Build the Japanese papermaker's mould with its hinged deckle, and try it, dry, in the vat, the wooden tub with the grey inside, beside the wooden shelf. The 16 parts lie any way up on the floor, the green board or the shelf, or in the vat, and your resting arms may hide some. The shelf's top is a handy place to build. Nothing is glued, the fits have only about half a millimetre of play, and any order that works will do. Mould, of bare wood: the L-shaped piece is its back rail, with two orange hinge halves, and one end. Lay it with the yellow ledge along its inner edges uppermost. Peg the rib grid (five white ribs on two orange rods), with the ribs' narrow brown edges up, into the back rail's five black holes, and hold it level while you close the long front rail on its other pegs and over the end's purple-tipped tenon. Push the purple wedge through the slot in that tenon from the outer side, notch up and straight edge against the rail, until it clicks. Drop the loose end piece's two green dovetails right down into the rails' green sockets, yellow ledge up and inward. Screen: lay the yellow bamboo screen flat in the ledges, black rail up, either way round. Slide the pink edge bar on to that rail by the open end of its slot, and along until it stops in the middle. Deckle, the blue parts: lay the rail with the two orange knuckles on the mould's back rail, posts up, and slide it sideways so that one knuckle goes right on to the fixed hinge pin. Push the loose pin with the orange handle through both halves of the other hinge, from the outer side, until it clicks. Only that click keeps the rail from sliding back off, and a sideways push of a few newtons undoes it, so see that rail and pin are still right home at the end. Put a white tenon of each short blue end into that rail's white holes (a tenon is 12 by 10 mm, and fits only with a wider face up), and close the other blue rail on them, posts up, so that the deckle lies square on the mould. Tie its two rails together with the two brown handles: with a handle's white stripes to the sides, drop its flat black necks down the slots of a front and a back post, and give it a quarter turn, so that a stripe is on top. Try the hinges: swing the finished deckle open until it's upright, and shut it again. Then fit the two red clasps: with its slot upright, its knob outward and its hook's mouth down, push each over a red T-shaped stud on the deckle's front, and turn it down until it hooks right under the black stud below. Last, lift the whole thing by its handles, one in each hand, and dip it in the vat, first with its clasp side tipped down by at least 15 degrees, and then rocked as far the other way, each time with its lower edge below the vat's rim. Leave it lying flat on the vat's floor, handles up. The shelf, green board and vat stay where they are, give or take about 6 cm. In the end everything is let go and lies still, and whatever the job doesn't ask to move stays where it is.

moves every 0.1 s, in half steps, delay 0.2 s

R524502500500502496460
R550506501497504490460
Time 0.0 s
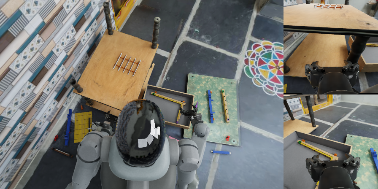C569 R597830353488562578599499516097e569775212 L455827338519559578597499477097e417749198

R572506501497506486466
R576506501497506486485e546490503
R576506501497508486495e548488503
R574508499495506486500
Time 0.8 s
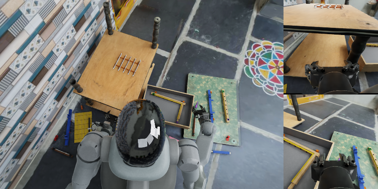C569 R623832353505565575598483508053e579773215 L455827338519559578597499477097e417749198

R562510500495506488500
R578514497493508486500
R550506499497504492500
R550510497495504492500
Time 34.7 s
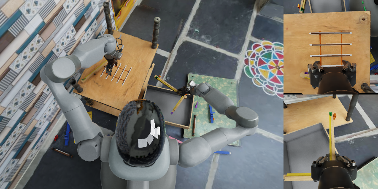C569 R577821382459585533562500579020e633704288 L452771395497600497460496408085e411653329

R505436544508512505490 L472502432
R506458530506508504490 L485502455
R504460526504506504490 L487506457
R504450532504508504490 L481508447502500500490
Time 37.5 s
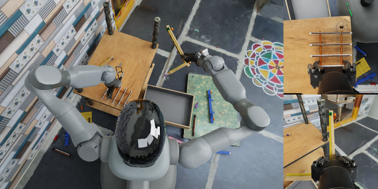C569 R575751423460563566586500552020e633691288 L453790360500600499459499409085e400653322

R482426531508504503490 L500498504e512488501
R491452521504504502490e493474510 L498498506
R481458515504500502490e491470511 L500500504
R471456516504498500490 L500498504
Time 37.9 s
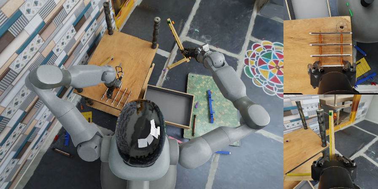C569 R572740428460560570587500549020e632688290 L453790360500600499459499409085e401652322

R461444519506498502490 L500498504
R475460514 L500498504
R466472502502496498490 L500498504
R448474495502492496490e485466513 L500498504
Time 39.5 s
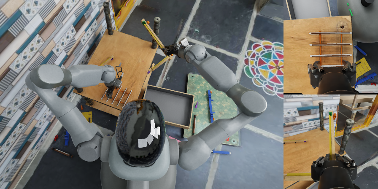C569 R536735421453565559576496565020e621671301 L453790361500600499459499409085e403650322

R448550463491490491490
R465530478494492494490
R467532478494492494490e473474516 Le508492499
R462540472494492494490e467468518 Le510492499
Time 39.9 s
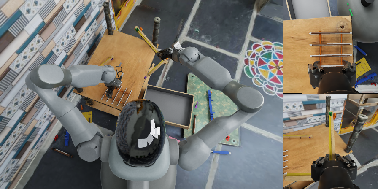C569 R528741416452570554572495570020e616666304 L453790361500600499459499409085e403650322

R452548465493488490490
R472534476496492494490
R471530478496492494490
R464540470494492494490e465478520
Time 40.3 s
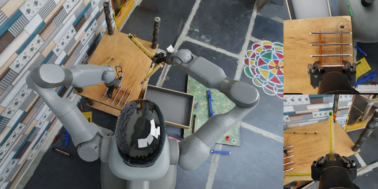C569 R520748411452573548567495574020e610662308 L453790361500600499459499409085e404649322

R451548461492488493490e455472525
R472532476495492492490
R470530476496492494490
R464536468496492494490
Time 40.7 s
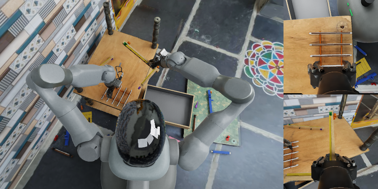C569 R513755405452577542562496578020e604660312 L453790361500600499459499409085e404649322

R453548459494488494490e455486525
R468530472494492496490e461478517
R474530474496492494490
R466536468496490494490
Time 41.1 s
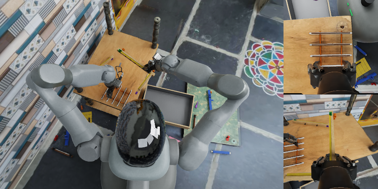C569 R505762399452580536557497582020e599658316 L453790361500600499459499409085e404649322

R455546459494488492490
R468530472496492494490e461490517
R468526472496492496490e461488515
R466536466496490494490
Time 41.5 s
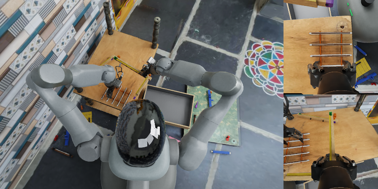C569 R498768392453583531552498585020e592658319 L453790361500600499459499409085e404649322

R457546457494488494490
R470530470496492496490
R472528474496494496490
R472536474496494496490
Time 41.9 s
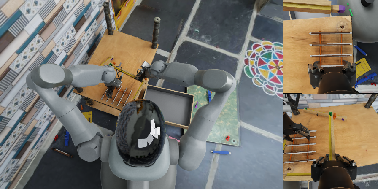C569 R492774386454585526547498588020e586657322 L453790361500600499459499409085e404649322

R470540470496492496490
R475530478498494496490
R483518489
R494518496
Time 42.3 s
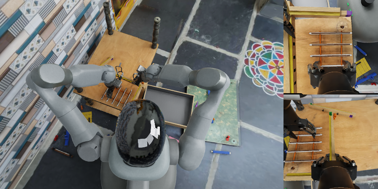C569 R487781381455587522543500590020e581660326 L453790361500600499459499409085e404649322

R500522502
R502524502e509526509
R502520502e510524507
R500514504
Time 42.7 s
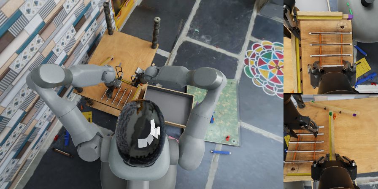C569 R485785379456587521542499591020e579662327 L453790361500600499459499409085e404649322

R502512506
R502514506
R504516504
R504510504
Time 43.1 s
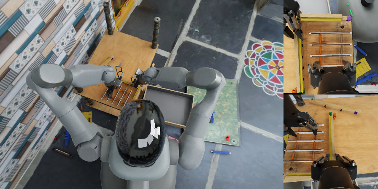C569 R485788379455587521542500591020e580665329 L453790361500600499459499409085e404649322

R502506502
R502502504
R502502504
R502502504
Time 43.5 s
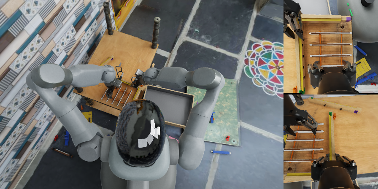C569 R485789379456587521542500591020e580666329 L453790361500600499459499409085e404649322

hold
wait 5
R500506500
R500510500
R500510500
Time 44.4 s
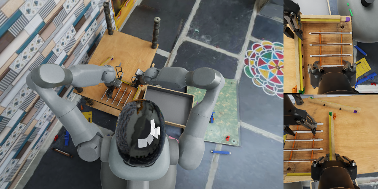C569 R485790380456587521542499591020e580666329 L453790361500600499459499409085e404649322

R500508500
R500506502
R500506502e508516503
R500508502e510516503
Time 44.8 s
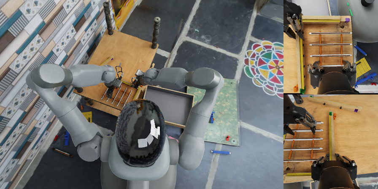C569 R485792380456587521542500591020e580668330 L453790361500600499459499409085e404649322

R500500500
R500500500
hold
hold
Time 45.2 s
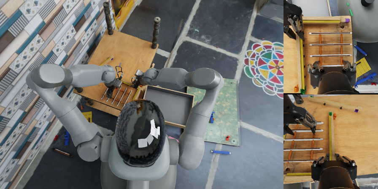C569 R485792380455587521542500591020e581669330 L453790361500600499459499409085e404649322

R500500500500500500514
R500500500500500500514
R500502500500500500512
hold
hold
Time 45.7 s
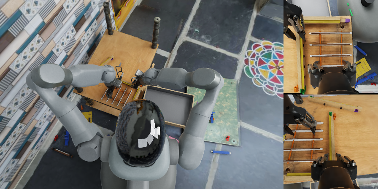C569 R485792380455587521542500591032e581669330 L453790361500600499459499409085e404649322

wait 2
R510484495
R518468493
R523448488
R523440485
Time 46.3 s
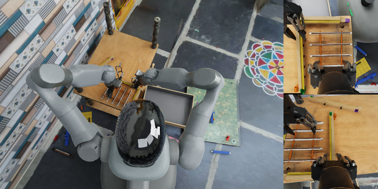C569 R486790379455587521542499591033e582668329 L453790361500600499459499409085e404649322

R511462483500500502540
R499488484498500500540
R495504482498498500538
R493502486500498500519
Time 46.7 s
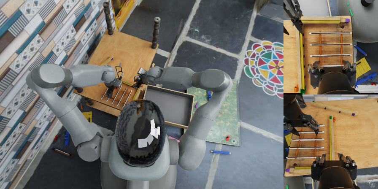C569 R489782376455587521542500591063e586662325 L453790361500600499459499409085e404649322

R493502486500500498508e484486499
R495502490e484486499
R500502496
R504502498
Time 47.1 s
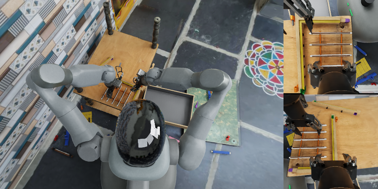C569 R488782375455587521542500591081e585661325 L453790361500600499459499409085e404649322

hold
hold
L502502506
L505504512
L505506514
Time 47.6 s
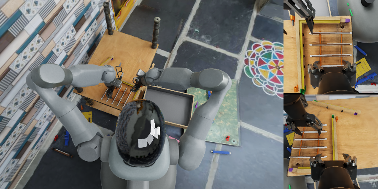C569 R488782375456587521541499591081e584661325 L453790361500600499459499409085e405650322

L505506514
L505506512
L505506512
L503504508
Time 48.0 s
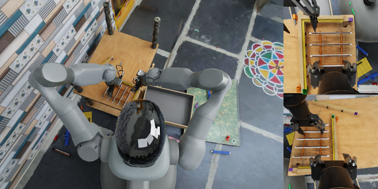C569 R488782375456587521541499591081e584660325 L454791364500600500459500409085e406650324

L503504508
L505506510500502498490
L504504506
hold
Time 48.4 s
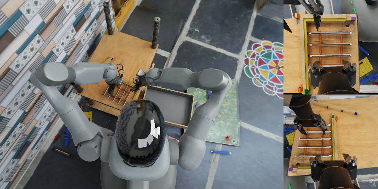C569 R488782375456587521541499591081e584660325 L455792366501600499458500409085e407651325

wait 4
L500500502
L498500502
L500500504
L500500504
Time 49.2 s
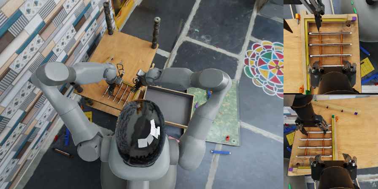C569 R488782375456587521541499591081e584660325 L455792367501600500458500409085e407652326

L502500506
L502500506
L504500506
L504500506
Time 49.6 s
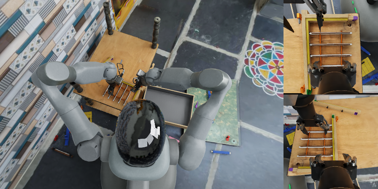C569 R488782374456587521541500591081e584660325 L455792368501600500458500409085e407652326

hold
hold
hold
hold
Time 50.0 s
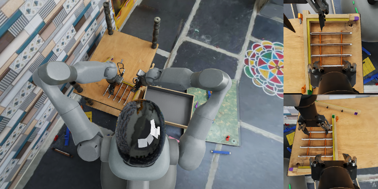C569 R488782374456587521541500591081e584661325 L456792369501600499458500409085e408652327

R490516503
R484528507
R486528507
R491520509
R490520507
R492520506
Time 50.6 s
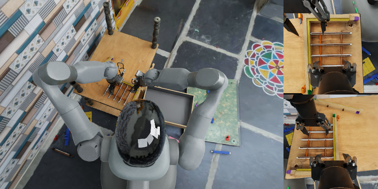C569 R485786375456587520541500591081e582663327 L456792369501600499458500409085e408652327

R494516506
R494512506e503520508
R494510504e504520506
R494506504
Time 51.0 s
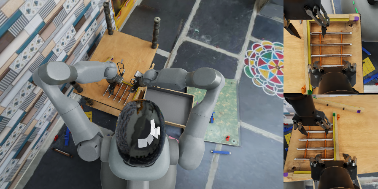C569 R484790376456588520541499591081e580666329 L456792369501600499458500409085e408652327

R498502506500502502481 L500500502
R500502506500502502481 L500500504
R500500506500500500486 L502500506
R500500504 L504500506
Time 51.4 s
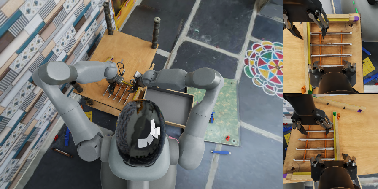C569 R483791376456587520541500591066e580668330 L456792369501600500458500409085e408652327

R500500502500500500460 L502500504
R498500502500500500460
R498500502500500500460
R500500502502500500460
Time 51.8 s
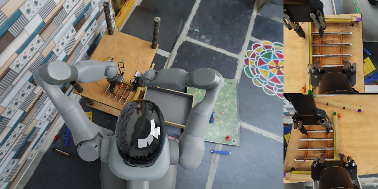C569 R483791376456587520541500591052e581668330 L456792370501600500458500409085e409652327

R500500502502502500460
hold
hold
hold
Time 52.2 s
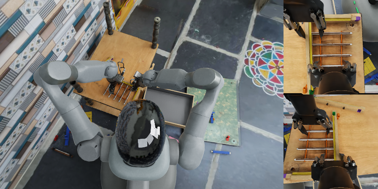C569 R483791376456587520542500591052e580668330 L456792370501600500458500409085e409652327

hold
L500502500500500500514
L500502500500500500513
L500500500500500500511
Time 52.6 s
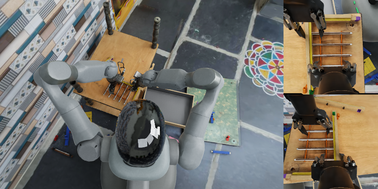C569 R483791376456587521542500591052e581668330 L456792370501600500458500409085e409652327

hold
hold
hold
hold
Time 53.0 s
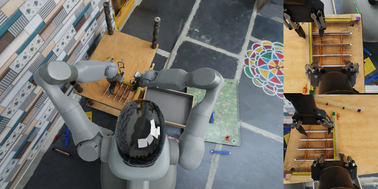C569 R483791376456587521542500591052e581668330 L456792370501600499458500409096e408651326

L500476500
L500452500
L491442511502492500500
L479446517500482498500
L466464530500472496460
L457482543502464494460
